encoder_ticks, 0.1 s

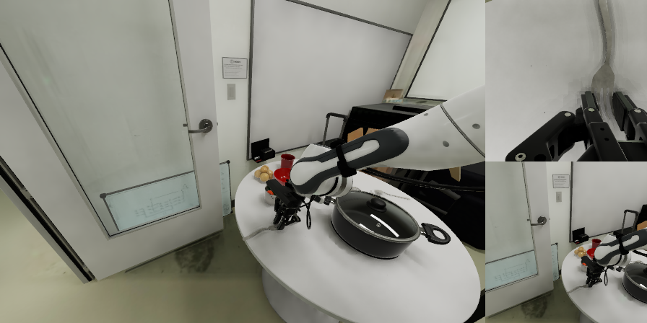R joints 33 87 -23 -58 64 142 87, 693 279 16, 8 34 -94, 97 -24 -1, 23. Camera 410 657 537, 72 -51 -47, -57 -82 1
2425,3039,1791,1392,2778,3667,3035,23

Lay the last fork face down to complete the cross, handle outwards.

2441,2983,1791,1323,2786,3670,3018,0
